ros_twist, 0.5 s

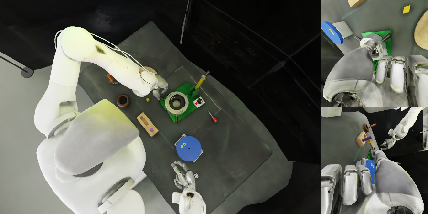R 218 -245 129, -9 98 -16, -35 12 93, 32, tips -50 -75 199, -47 -115 198, -27 -77 97, -7 -79 92, 11 -87 82. L 418 92 131, -22 -17 -96, 89 37 -26, 26, tips -47 76 195, -48 112 195, -27 78 99, -5 79 94, 13 85 84. Camera 222 -158 1119, 14 19 -97, 75 -66 -2

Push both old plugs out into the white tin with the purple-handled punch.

right_twist: {linear: {x: -0.026, y: 0.073, z: 0.027}, angular: {x: -0.25, y: -0.80, z: 0.77}}
right_gripper: {position: 0.034}
right_thumb: {thumb_x: 0.000, thumb_y: 0.000, thumb_z: 0.000}
right_index: {index_x: 0.000, index_y: 0.000, index_z: 0.000}
right_middle: {middle_x: 0.000, middle_y: 0.000, middle_z: 0.000}
right_ring: {ring_x: 0.000, ring_y: 0.000, ring_z: 0.000}
right_little: {little_x: 0.000, little_y: 0.000, little_z: 0.000}
left_twist: {linear: {x: 0.000, y: 0.000, z: 0.000}, angular: {x: 0.00, y: 0.00, z: 0.00}}
left_gripper: {position: 0.026}
left_thumb: {thumb_x: 0.000, thumb_y: 0.000, thumb_z: 0.000}
left_index: {index_x: 0.000, index_y: 0.000, index_z: 0.000}
left_middle: {middle_x: 0.000, middle_y: 0.000, middle_z: 0.000}
left_ring: {ring_x: 0.000, ring_y: 0.000, ring_z: 0.000}
left_little: {little_x: 0.000, little_y: 0.000, little_z: 0.000}
